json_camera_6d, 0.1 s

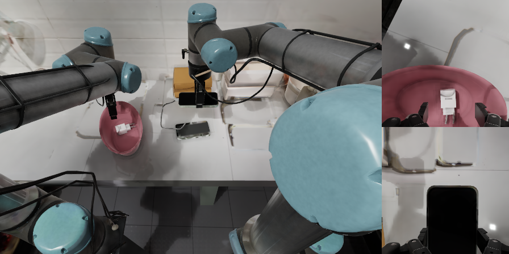R 30 -105 774, 0 61 79, 1 79 -61, 72. L -313 -63 826, -15 65 75, -36 -74 57, 70. Camera 755, 0 -61 -79
{"right": {"position": [0.030, -0.105, 0.774], "rotation": [1.000, -0.009, 0.006, 0.011, 0.791, -0.612], "gripper": 0.072}, "left": {"position": [-0.313, -0.063, 0.826], "rotation": [-0.923, 0.185, -0.338, -0.357, -0.741, 0.568], "gripper": 0.070}}

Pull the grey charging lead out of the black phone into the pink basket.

{"right": {"position": [0.030, -0.106, 0.773], "rotation": [1.000, -0.007, 0.005, 0.009, 0.791, -0.612], "gripper": 0.031}, "left": {"position": [-0.314, -0.063, 0.826], "rotation": [-0.923, 0.185, -0.339, -0.357, -0.741, 0.569], "gripper": 0.070}}
